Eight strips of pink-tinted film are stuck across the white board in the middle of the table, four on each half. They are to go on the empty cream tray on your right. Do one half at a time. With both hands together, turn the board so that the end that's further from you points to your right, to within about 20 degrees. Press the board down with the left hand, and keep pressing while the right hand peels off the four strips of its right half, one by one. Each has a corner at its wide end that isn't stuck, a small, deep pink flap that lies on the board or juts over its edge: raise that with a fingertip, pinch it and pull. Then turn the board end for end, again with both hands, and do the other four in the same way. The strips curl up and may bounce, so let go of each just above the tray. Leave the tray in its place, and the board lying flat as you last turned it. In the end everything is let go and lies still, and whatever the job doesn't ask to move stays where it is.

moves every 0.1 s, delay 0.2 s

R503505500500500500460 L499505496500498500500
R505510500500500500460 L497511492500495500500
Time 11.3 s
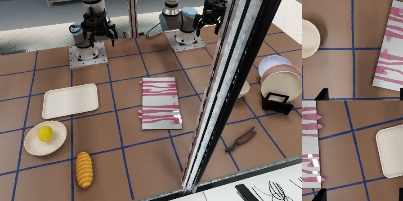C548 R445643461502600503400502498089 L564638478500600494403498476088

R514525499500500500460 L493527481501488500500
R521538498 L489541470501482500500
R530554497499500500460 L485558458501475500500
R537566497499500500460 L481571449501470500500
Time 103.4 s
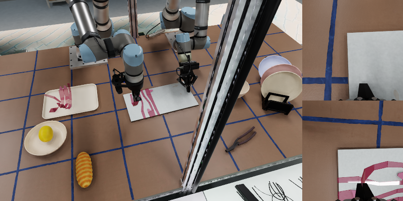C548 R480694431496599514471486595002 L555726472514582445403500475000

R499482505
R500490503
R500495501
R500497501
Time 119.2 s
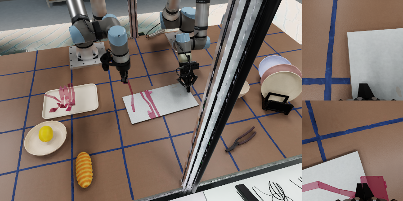C548 R462695460500599514497486599002 L555726472514582444403500475000

R376486515500503500498 L500502501
R375489516 L500502501
R375490516 L500502501
R375497516 L500502501
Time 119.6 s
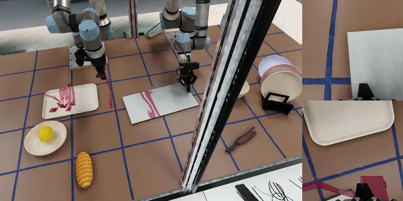C548 R429690463501599514500486599002 L555726472514582444403500475000

R376503517 L500502501
R399533517 L500502501
R422561517 L500502501
R449580518 L500502501
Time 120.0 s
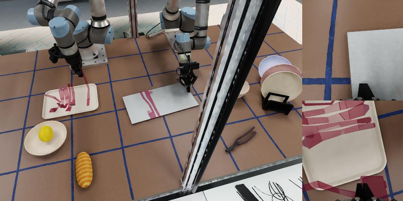C548 R399690467501599514501486599002 L555726472514582444403500475000

R469590519 L500502501
R482578517 L500502501
R490563515 L500502501
R495542511 L500502501
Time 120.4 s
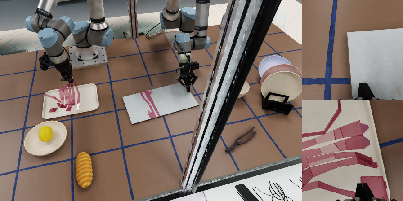C548 R387708471501599514501486599002 L555726472514582444403500475000

R497525507 L500502501
R499513504 L500502501
R499507502 L500502501
R500503502 L500502501
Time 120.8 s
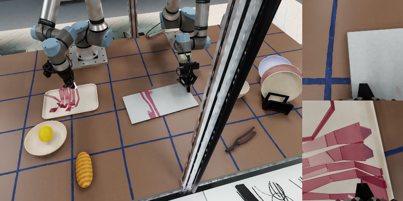C548 R386718473501599514501486599002 L555726472514582444403500475000

R500502501 L500502501
L500502501
L500502501
L500502501
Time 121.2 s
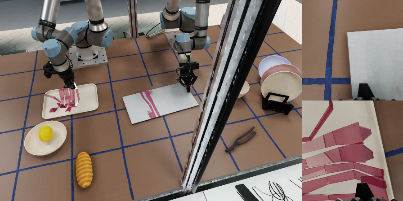C548 R386719473501599514501486599002 L555726472514582444403500475000

L500502501
L500502501
R500499500500500500534 L500502501
R500498500500500500534 L500502501
R500496500500500500534 L500502501
R500494500500500500534 L500502501
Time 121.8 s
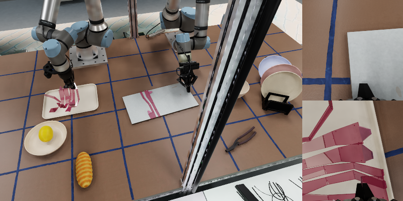C548 R386719474501599514501486599002 L555726472514582444403500475000

R500487499500500500520 L500502501
R500481499 L500502501
R503462499 L500502501
R506444498 L500502501
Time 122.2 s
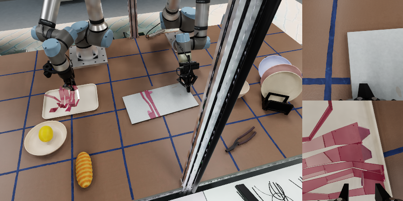C548 R386717474501599514501486599036 L555726472514582444403500475000

R528437490 L500502501
R550435483499499500500 L500502501
R575451475498496500500 L500502501
R593468469496493500500 L500502501
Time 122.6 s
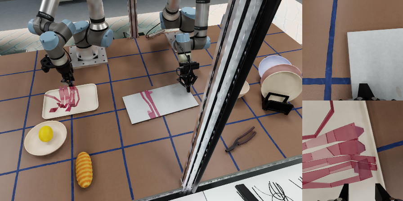C548 R389705472501599514501486599036 L555726472514582444403500475000

R605484466495489500500 L500502501
R611495464493485500500 L500502501
R614501463492483499500 L500502501
R616504462491481499500 L500502501
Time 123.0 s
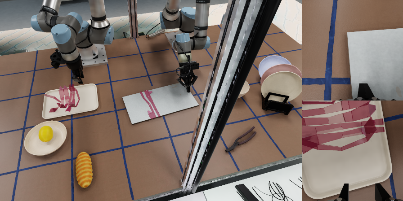C548 R411697464499599511495489599036 L555726472514582444403500475000

R617506462491480498500 L500502501
R618506462491480498500 L500502501
R618507462491480497500 L500502501
R618507462491480497500 L500502501
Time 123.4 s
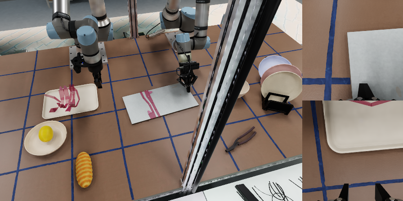C548 R438698455499600504479496598036 L555726472514582444403500475000

R618507462492480496500 L500502501
R618507462492480496500 L500502501
R614518463492480496500 L500502501
R610530465492480496500 L500502501
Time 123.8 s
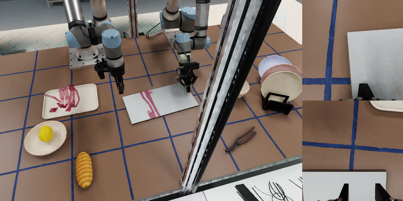C548 R463699447501600497465503594036 L555726472514582444403500475000

R587549473493482496500 L500502501
R564564480494484496500 L500502501
R540562488496489497500 L500502501
R523555494497493498500 L500502501
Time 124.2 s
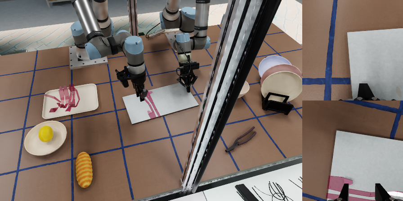C548 R490707437506599491449511585036 L555726472514582444403500475000

R512538498498496499500 L500502501
R506524500 L500502501
R503513501 L500502501
R502507501 L500502501
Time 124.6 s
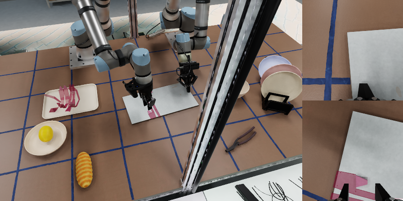C548 R495719436508599489444514582036 L555726472514582444403500475000

R501504501 L500502501
R501503501 L500502501
L500502501
L500502501
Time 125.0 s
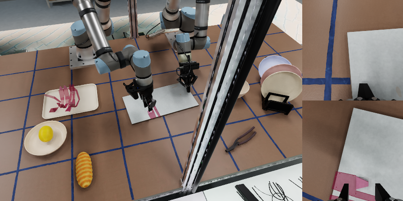C548 R496721436508599488444514582036 L555726472514582444403500475000

L500502501
L500502501
L500502501
L500502501
R501505499 L500502501
R502511498 L500502501
R503516498 L500502501
R503519497 L500502501
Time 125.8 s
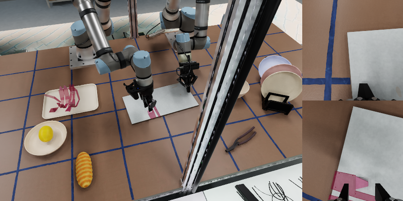C548 R496722436508599488444514582036 L555726472514582444403500475000

R503516497 L500502501
R503513496 L500502501
R503508496 L500502501
R503505495 L500502501
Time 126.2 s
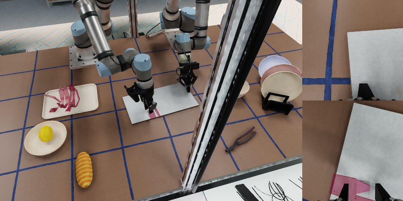C548 R496726435508599489444514582036 L555726472514582444403500475000

R503502495 L500502501
R503501495 L500502501
R503498495 L500502501
R503497496 L500502501
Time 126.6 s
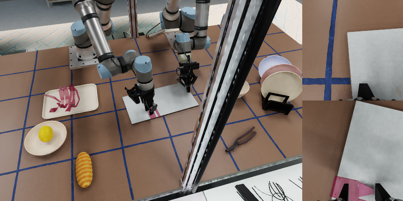C548 R497727434508599488444514582036 L555726472514582444403500475000

R503495496 L500502501
R503493496 L499502501
R503492496 L499502501
R503491495 L499502501
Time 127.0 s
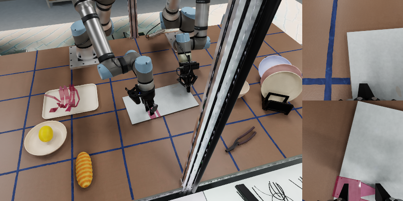C548 R498727433508599489444514582036 L555726472514582444403500475000

R503492495 L499502501
R504492494 L499502501
R504493494 L499502501
R504495494 L499502501
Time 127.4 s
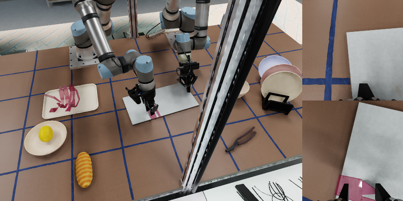C548 R498725433508599489444514582036 L555726472514582444403500475000

R501498498 L499502501
R498501502 L499502501
R496504506 L499502501
R494506509 L499502501
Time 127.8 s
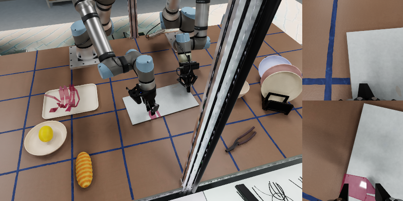C548 R499724431508599488444514582036 L555726472514582444403500475000

R495504507 L499502501
R496501505 L499502501
R497500503 L499502501
R498499501 L499502501
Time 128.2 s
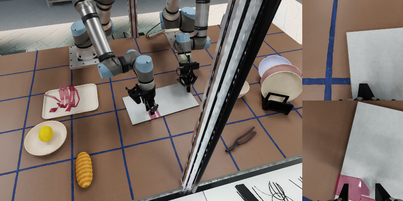C548 R498726434508599489444514582036 L555726472514582444403500475000

R499498500 L499502501
R499498499 L499502501
R499498499 L499502501
R499498499 L499502501
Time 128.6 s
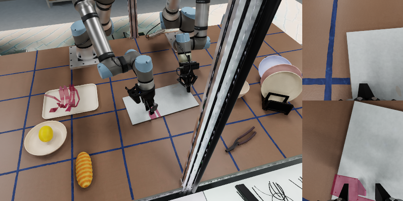C548 R498726434508599489444514582036 L555726472514582444403500475000

L499502501
L499502501
L499502501
L499502501
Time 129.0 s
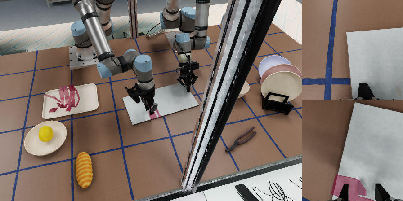C548 R497726434508599488444514582036 L555726472514582444403500475000

L499502501
R501501500500500500464 L499502501
R501500500500500500464 L499502501
R501500500500500500464 L499502501
L499502501
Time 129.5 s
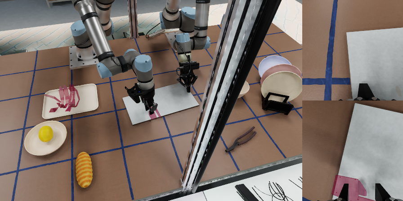C548 R497725434508599488444514582036 L555726472514582444403500475000

R501500500500500500479 L499502501
R500500500500500500494 L499502501
R500498501 L499502501
R500496501 L499502501
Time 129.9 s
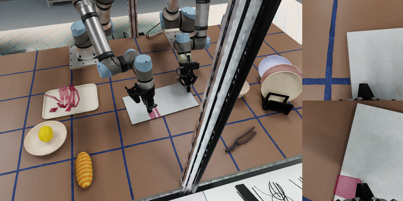C548 R497725434508599488444514582002 L555726472514582444403500475000

R500491502 L499502501
R499487503 L499502501
R498475506 L499502501
R497465509 L499502501
R496453514 L500502501
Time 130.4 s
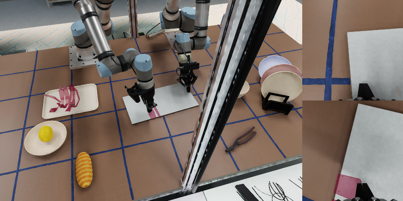C548 R497724434508599488444514582002 L555726472514582444403500475000

R495444517 L500503502
R494442518 L499503502
R494442518 L499504502
R495452515 L499505502
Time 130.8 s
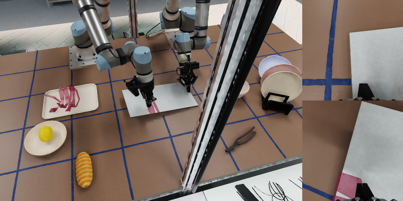C548 R496714437508599488444514582002 L555725472514582444403500475000

R496462512 L499506502
R497474508 L499506502
R498484504 L499505502
R499491502 L500502501
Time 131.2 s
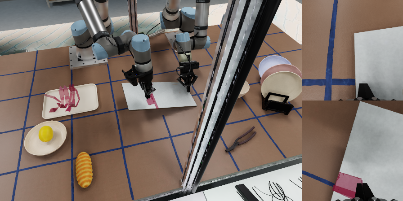C548 R495702441508599488444514582002 L555726472514582444403500475000

R500495501 L500502501
R500497500 L500502501
R500497500 L500502501
R500498500 L500502501
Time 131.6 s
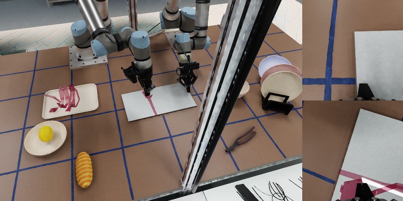C548 R495700441508599489444514582002 L555726472514582444403500475000

L500502501
L500502501
L500502501
L500502501
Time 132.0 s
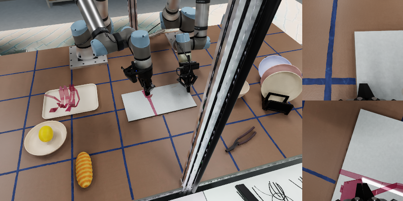C548 R495699441508599488444514582002 L555726472514582444403500475000

L500502501
L499502501
R493499501 L499502501
R486497502 L500502501
R466492504501501500498 L500502501
R447487505501502500498 L500502502
R426482508501503500498 L500502502
R409480511500504500498 L500502502
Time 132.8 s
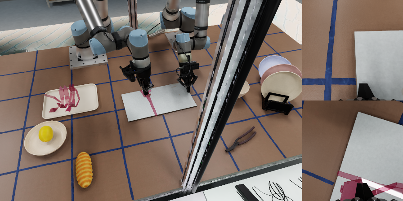C548 R490698442508599488444514582002 L555726472514582444403500475000

R397480512500505500498 L500502501
R391481514500505500498 L500502501
R387484514500505500498 L500502501
R385487515500505500498 L500502501
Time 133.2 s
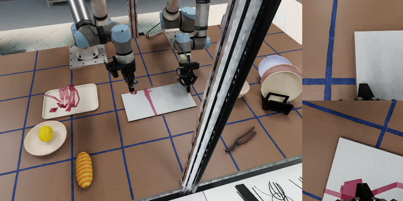C548 R472694444507599488446514583002 L555726472514582444403500475000

R384490515500504500498 L500502501
R384491515500504500498 L499502502
R384493516 L499502502
R384493516 L500502502
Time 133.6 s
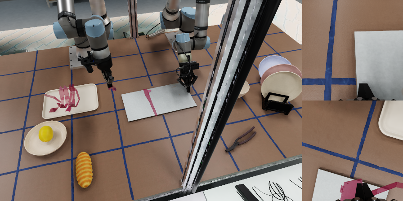C548 R440689447507599488450514585002 L555726472514582444403500475000

R386502515 L500502501
R387510514 L500502501
R412539509 L500502501
R437565503 L500502501
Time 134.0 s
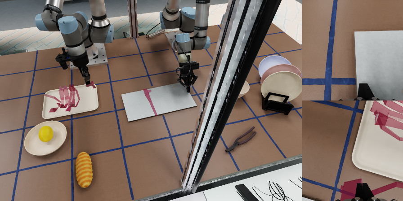C548 R416688450507599487451514586002 L555726472514582444403500475000

R464580496 L500502502
R483588490 L500502502
R493575490 L499502502
R498561490 L499502501
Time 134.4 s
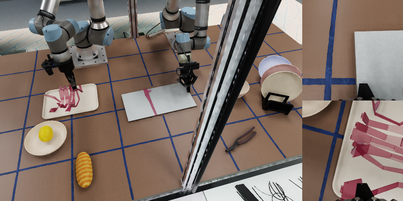C548 R398703450506599487451514586002 L555726472514582444403500475000

R500540494 L500502501
R501525496 L500502501
R501514498 L500502501
R501507499 L500502502
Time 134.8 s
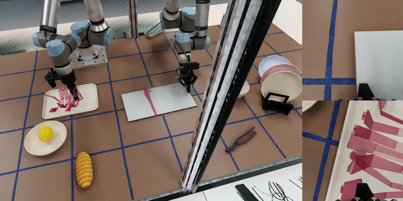C548 R397717448506599487451514586002 L555726472514582444403500475000

R501504500 L500502502
R501502501 L500502502
L499502501
L500502501
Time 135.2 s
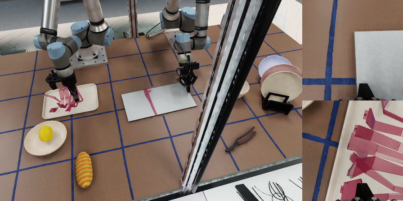C548 R398718448507599487452514586002 L555726472514582444403500475000

L500502501
L500502501
L500502502
L500502502
R499499500500500500534 L499502502
R499499500500500500534 L499502501
R499497500500500500534 L499502501
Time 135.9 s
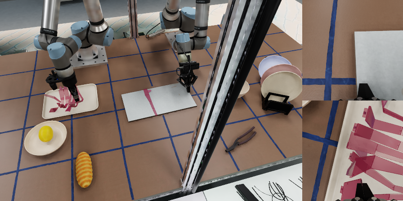C548 R398719448507599488452514586002 L555726472514582444403500475000

R499495499500500500534 L500502501
R499488499500500500520 L500502501
R499481499500500500505 L500502501
R503461500 L500502502
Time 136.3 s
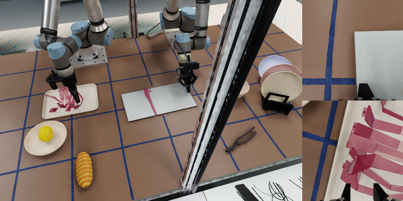C548 R398718448507599488452514586034 L555726472514582444403500475000

R506443501 L500502502
R530437508500503500500 L500502502
R554436515500506500500 L499502502
R578453522500517500500 L499502501
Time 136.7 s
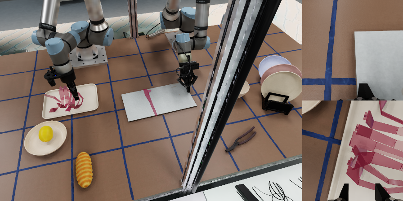C548 R399710448507599488452514586036 L555726472514582444403500475000

R595470527500528500500 L500502501
R606486531500541500500 L500502501
R612496533500551500500 L500502502
R615501534500558500500 L500502502
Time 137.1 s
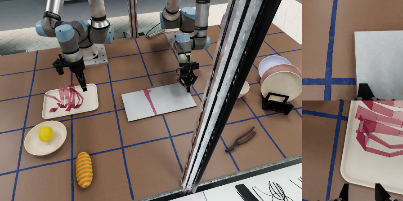C548 R418698453505599487466513593036 L555726472514582444403500475000

R617504534499563500500 L500502502
R620506535499566501500 L500502502
R625507536499570501500 L499502501
R629508538500573501500 L499502501
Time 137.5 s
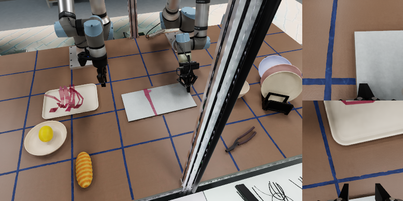C548 R443698460499599487508513599036 L555726472514582444403500475000

R635508540499575501500 L500502501
R636520541499578501500 L500502502
R637531542499580501500 L500502502
R617551537499575501500 L500502502
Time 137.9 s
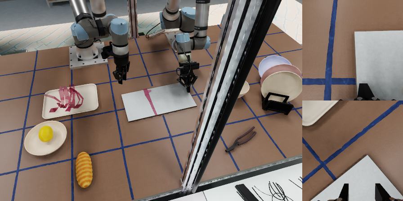C548 R466699466493599489551513585036 L555726472514582444403500475000

R597570532499569501500 L500502502
R573571525499556501500 L500502502
R550568518499542501500 L499502501
R530550511499526501500 L500502501
